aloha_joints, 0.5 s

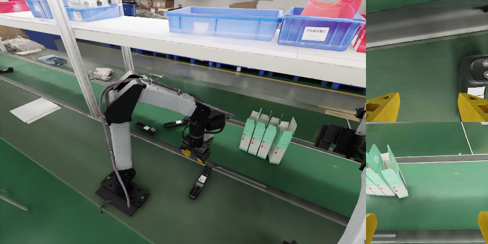R joints -18 51 64 -48 -16 -9, 274 -321 307, 84 2 -55, 1 -100 -2, 94. L joints -41 97 68 -62 0 -32, 223 91 75, 0 1 -100, -14 -99 -1, 53. Camera -233 -110 636, 69 39 -61, 49 -87 0
[-0.713, 1.697, 1.187, -1.079, 0.000, -0.564, 0.57, -0.317, 0.898, 1.125, -0.834, -0.276, -0.163, 1.00]

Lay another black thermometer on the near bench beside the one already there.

[-0.478, 1.707, 1.217, -1.048, -0.040, -0.132, 0.57, -0.317, 0.898, 1.125, -0.834, -0.276, -0.163, 1.00]
